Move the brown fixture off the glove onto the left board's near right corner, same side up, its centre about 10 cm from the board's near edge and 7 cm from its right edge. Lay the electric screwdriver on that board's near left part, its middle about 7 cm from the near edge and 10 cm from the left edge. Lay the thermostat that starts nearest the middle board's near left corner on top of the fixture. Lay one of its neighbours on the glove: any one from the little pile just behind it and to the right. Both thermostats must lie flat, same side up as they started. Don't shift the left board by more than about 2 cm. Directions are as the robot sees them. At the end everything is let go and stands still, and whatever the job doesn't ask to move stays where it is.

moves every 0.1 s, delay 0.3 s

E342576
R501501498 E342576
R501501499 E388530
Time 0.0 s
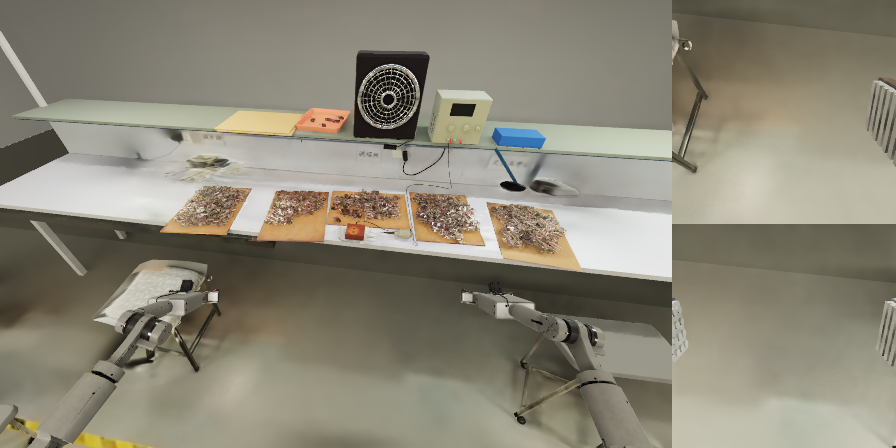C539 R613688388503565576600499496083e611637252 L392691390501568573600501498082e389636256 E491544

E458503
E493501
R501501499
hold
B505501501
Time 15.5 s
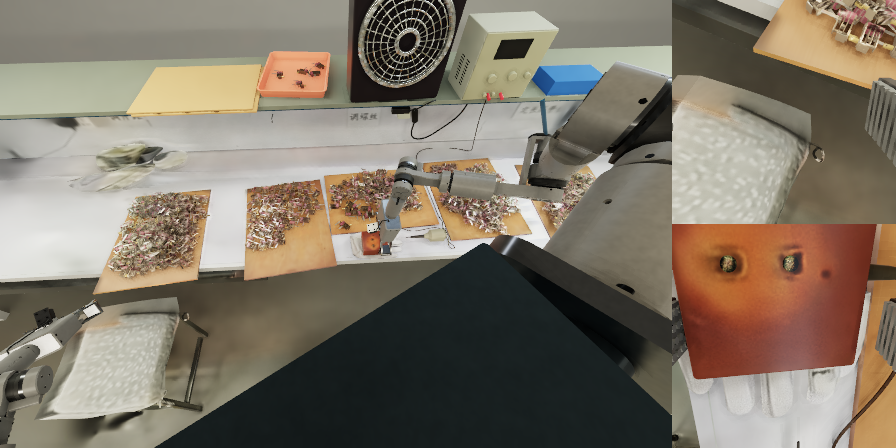C555 R536704374499599517493483598082e608607348 L327685308462568563586501551082e395630192 E469554

R500503501494501499500
R499504501495500500500
R500503500496500500500
R500503499497500500500
R500503499498500500500
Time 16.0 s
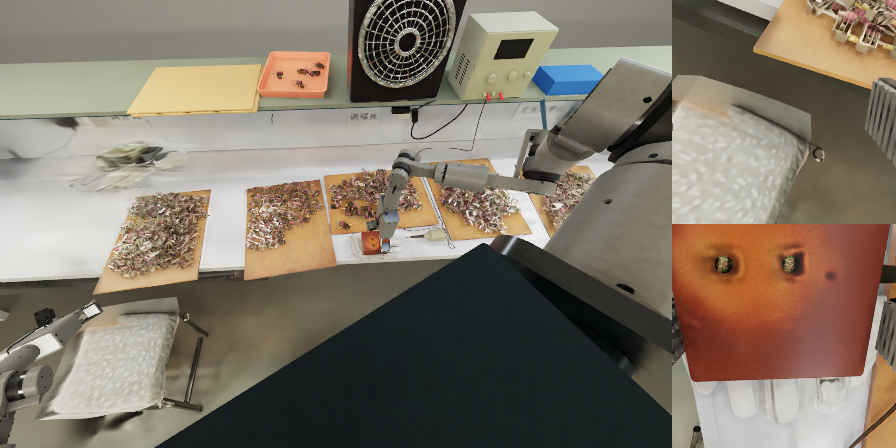C555 R537707374500600504493496600082e605606351 L327685308462568563586501551082e395630192 E469554

R501504499497500500500
R500503499
hold
hold
hold
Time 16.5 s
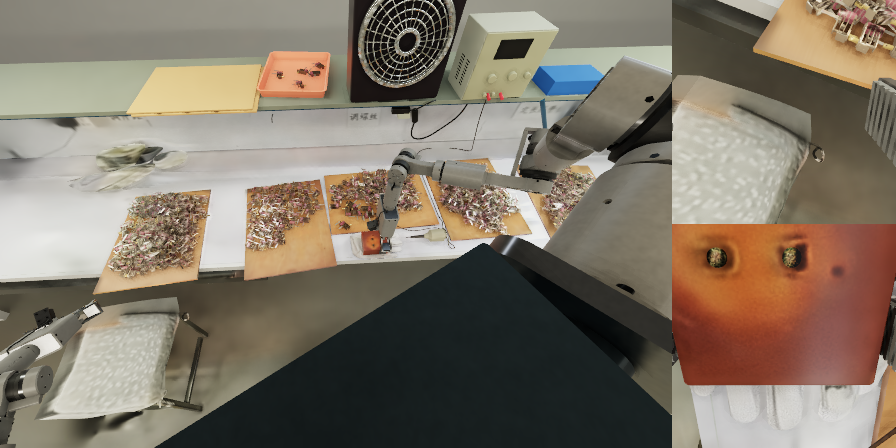C555 R537708374500600500493500600082e604606352 L327685308462568563586501551082e395630192 E469554

hold
R500500500500500500460
R500500500500500500460
R500500501500500500460
R500500500500500500460
R500500500500500500460
R500496500
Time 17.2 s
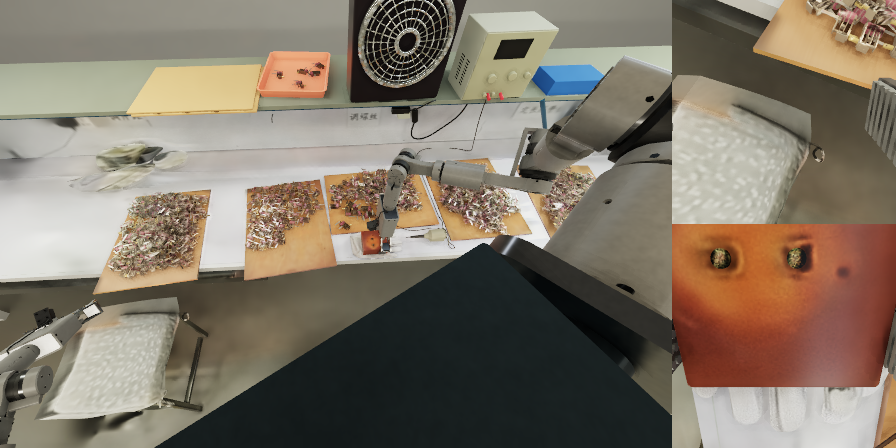C555 R537708374500600500493500600078e604606352 L327685308462568563586501551082e395630192 E469554

R500493500
R500490501
R500487501
R500486501
R500486501
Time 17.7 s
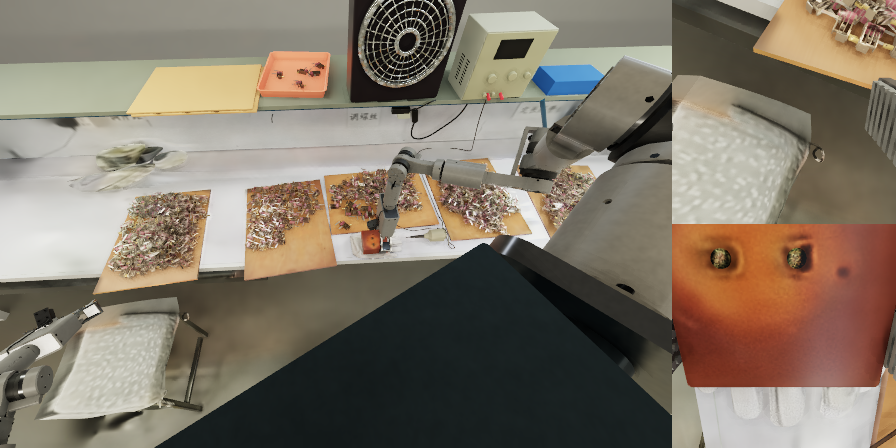C555 R537706374500600500493500600078e605605352 L327685308462568563586501551082e395630192 E469554

R499488501
R499493501
hold
hold
hold
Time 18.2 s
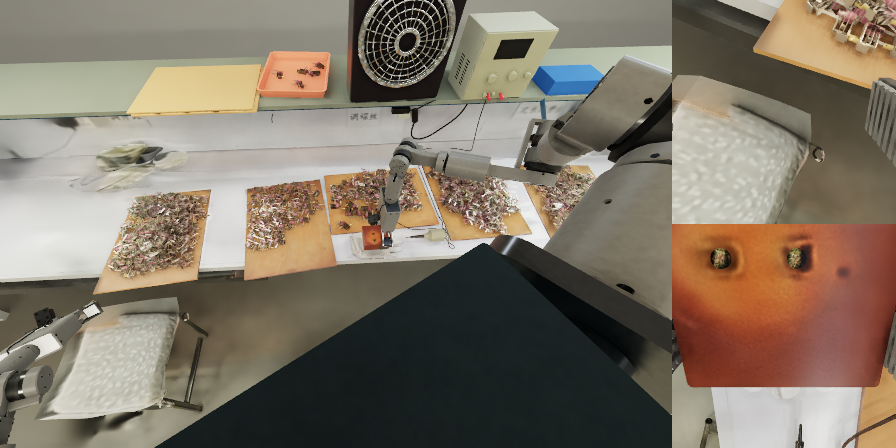C555 R537700374500600500493500600078e606603354 L327685308462568563586501551082e395630192 E469554

R499500501500501500490e498501500
R494501503500505500490e494503500
R487501505501509500490e488506499
R482502506501513501490e484508498
R476502506501517502490e480510497
R472502507501520501490e475512496
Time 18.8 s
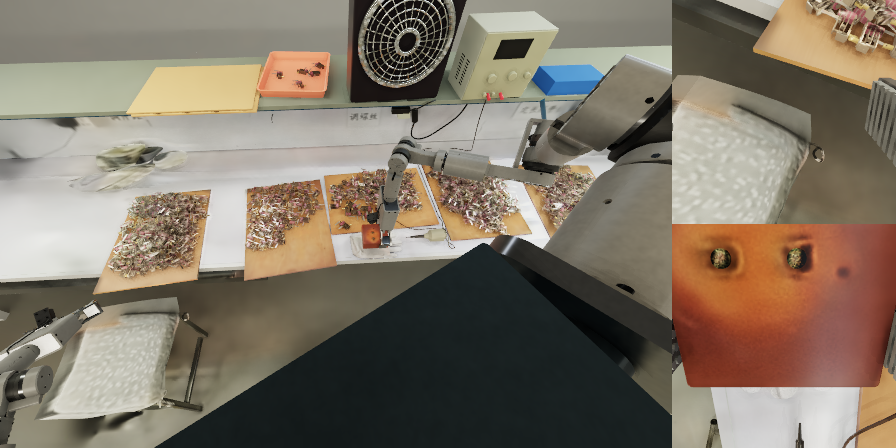C555 R535700375500600501501499600078e603604354 L327685308462568563586501551082e395630192 E469554

R469502506501522501490e470512496
R464502504501524502490e468512495
R462501502500525502490e465511494
R461500500499526502490e463510493
R460500496499527502490e461509491
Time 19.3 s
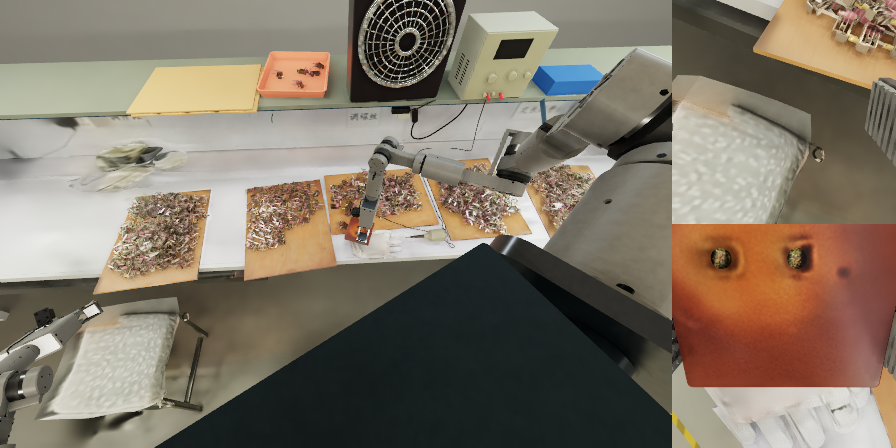C555 R518702379499600504545497589078e587610352 L327685308462568563586501551082e395630192 E469554

R461499494499526501490e461507491
R461498491499525501490e461505491
R462497489499524501490e462503490
R465497486498522500490e463502490
R468496486498520500490e466500490
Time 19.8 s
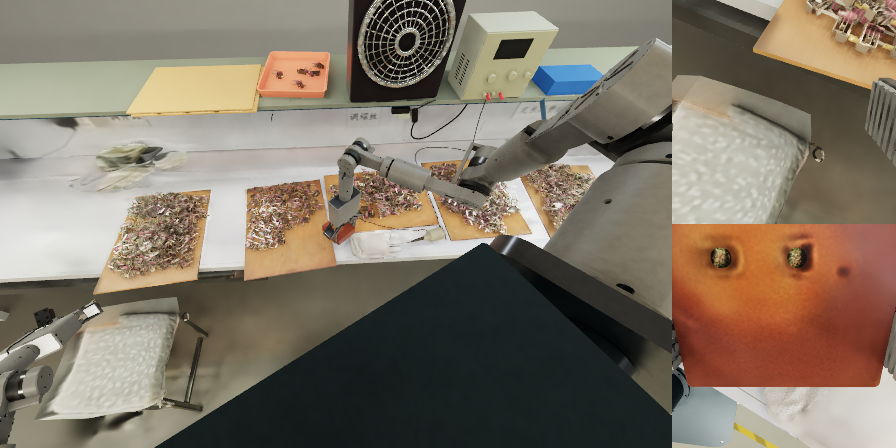C555 R498702377499600504583499556078e568614348 L327685308462568563586501551082e395630192 E469554

R471496485498518500490e470499490
R476496486498515500490e474498492
R480496488499512500490e479498493
R486497491499509499490e484498495
R492498495499505499490e490498497
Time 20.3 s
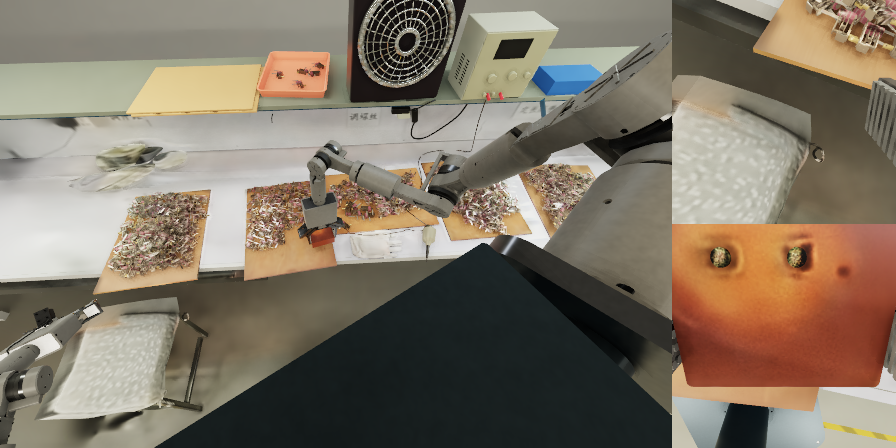C555 R484700371500600501597500524077e553614344 L327685308462568563586501551082e395630192 E469554

R496499498e497500499
R499500499
hold
hold
hold
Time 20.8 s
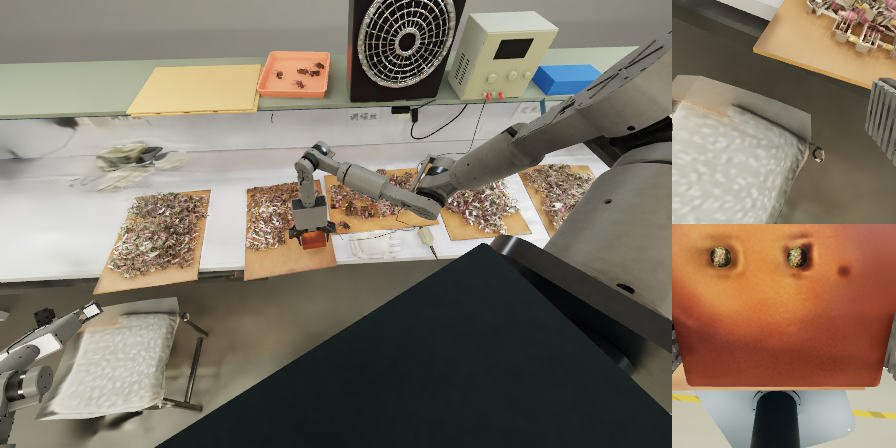C555 R481699369500600500599499517077e548614342 L327685308462568563586501551082e395630192 E469554

hold
R500506500
R500512500
R500510499
R500509499
R500512500
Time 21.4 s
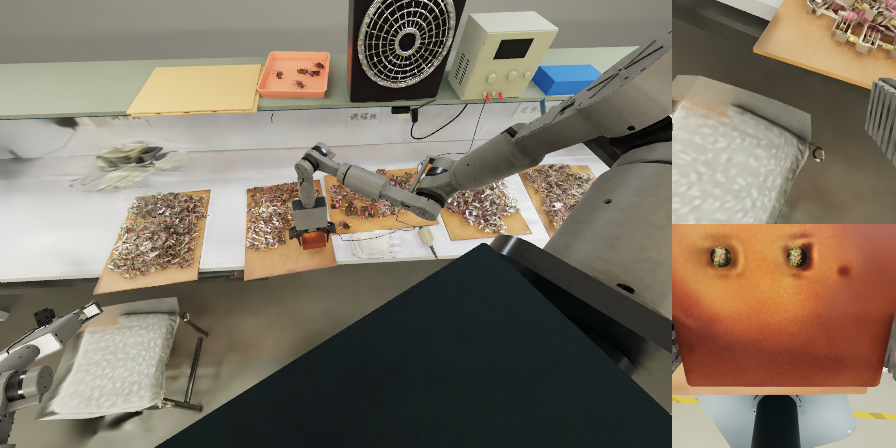C555 R481702369500600500599499516077e548614342 L327685308462568563586501551082e395630192 E469554

R500510499
R501507499
R500508500
R500506500
R500503499
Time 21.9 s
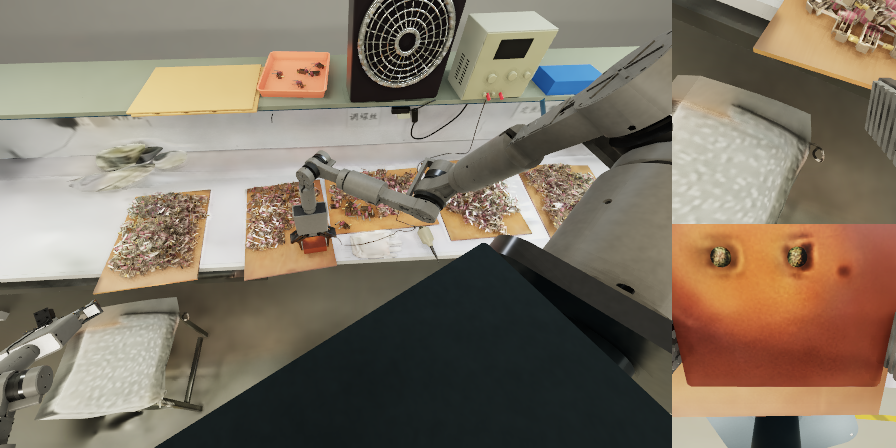C555 R481707369501600500599499516077e547614341 L327685308462568563586501551082e395630192 E469554

R500502499500499500514
hold
hold
hold
hold
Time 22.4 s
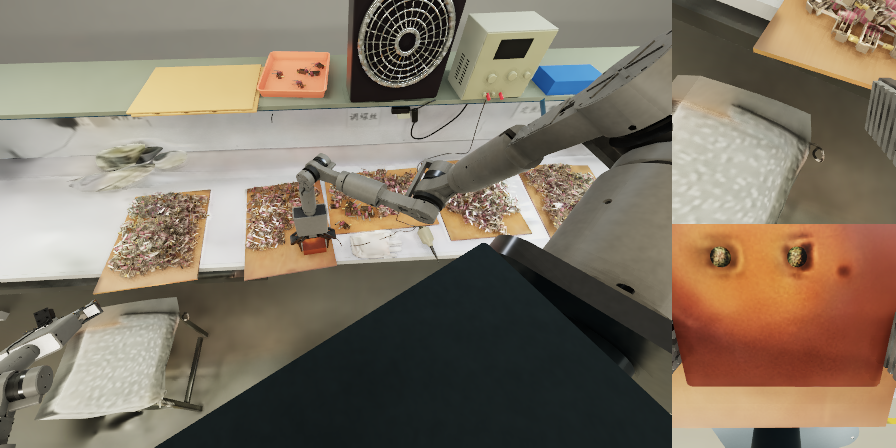C555 R480708369500600500599500517078e547614340 L327685308462568563586501551082e395630192 E469554

hold
R500497500
R500494500
R499490501
R499487501
R500488500
R500488500
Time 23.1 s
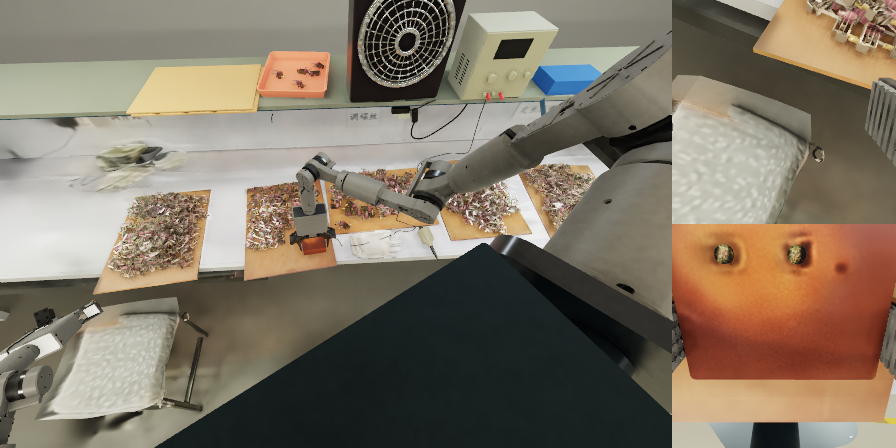C555 R480705369500600500598500518078e547614341 L327685308462568563586501551082e395630192 E469554

R500487500
R500486501
R500486501
R499488501
R499490501
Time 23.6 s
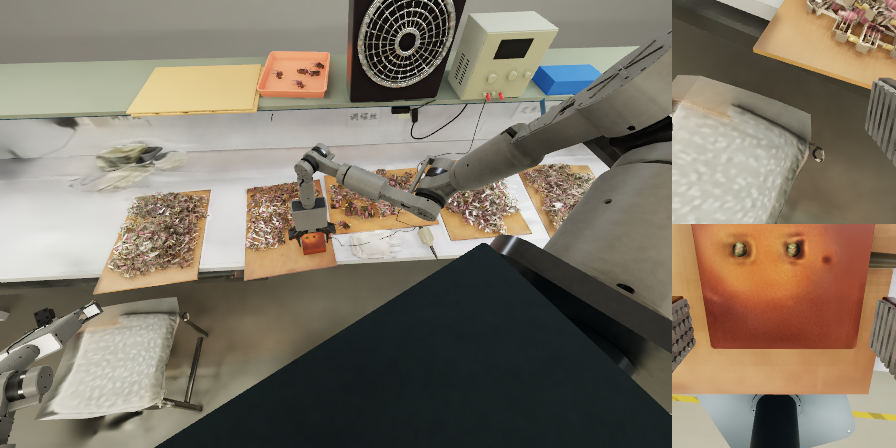C555 R480698369500600500598500518078e548614342 L327685308462568563586501551082e395630192 E469554

R500494500
hold
hold
hold
hold
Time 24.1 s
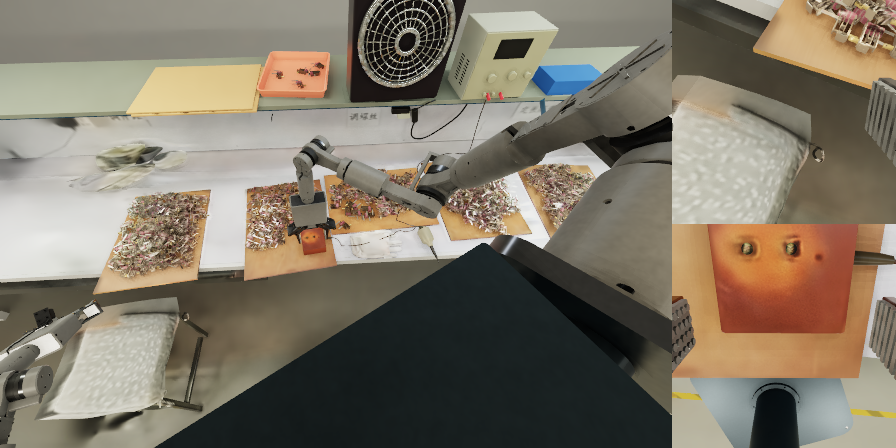C555 R480695369500600501598500518078e549613344 L327685308462568563586501551082e395630192 E469554

R503501504500498500500e504499503
R511502513501491501500e514496513
R522504524501483501500e525491525
R533505533501479500500e533484533
R541503538501477499500e537479536
R546501537500477499500e538476534
R545499535500480499500e536475530
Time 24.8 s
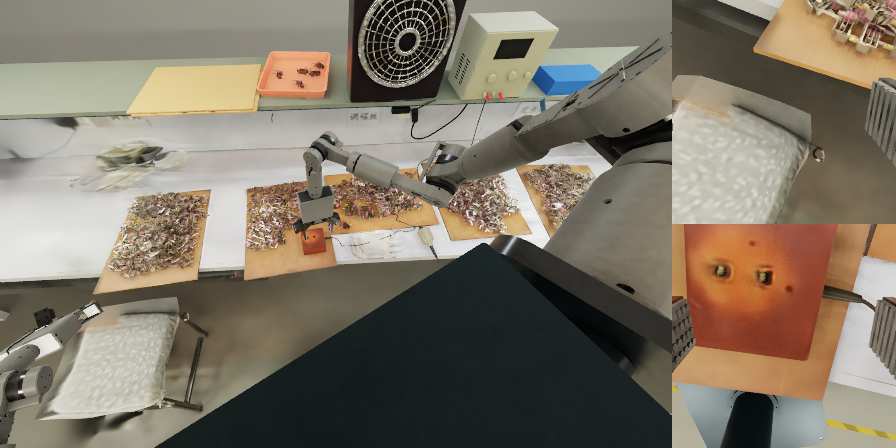C555 R490696379498600501590501544078e560608353 L327685308462568563586501551082e395630192 E469554

R539498529500486498500e528478523
R525498518500492499500e517486513
R510498508501497500500e507494505
R503500502
hold
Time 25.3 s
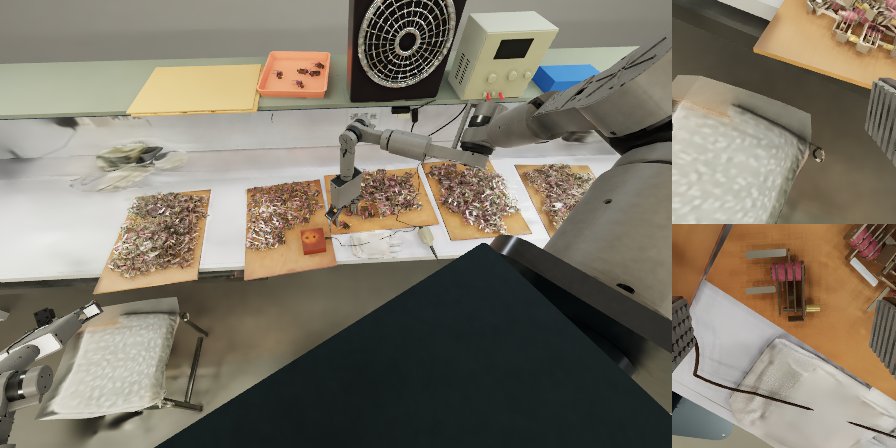C555 R508696393500600500574500567078e574599365 L327685308462568563586501551082e395630192 E469554

hold
hold
R500503498500499500489
R501507497500499500489
R502508496500499500491
R502507497
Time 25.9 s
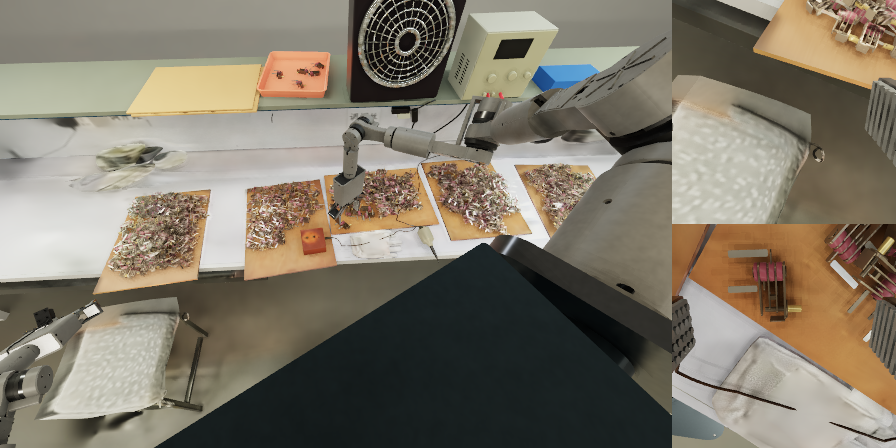C555 R508696393499600501573500568077e575598366 L327685308462568563586501551082e395630192 E469554

R501506498500499500488
R501506498500499500488
R501505499500500499490
R501504499
R501505498
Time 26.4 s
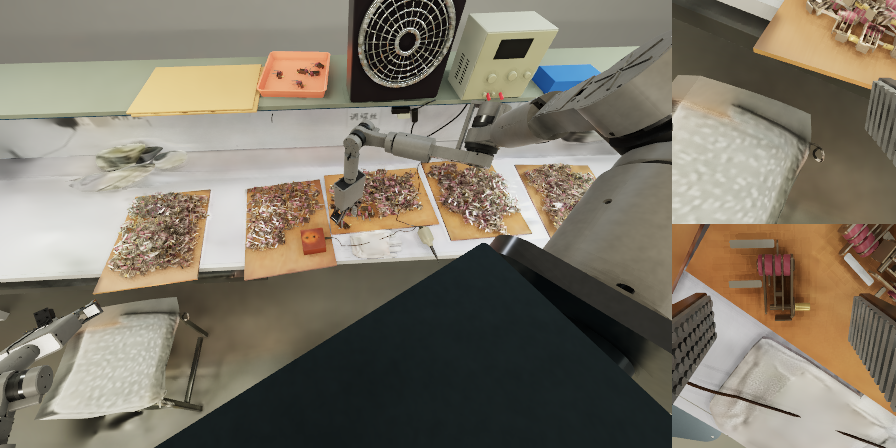C555 R509700391499600501573500569049e575600364 L327685308462568563586501551082e395630192 E469554

R500505498
R500504499500499500500
R501504499
R501504499
R500503499
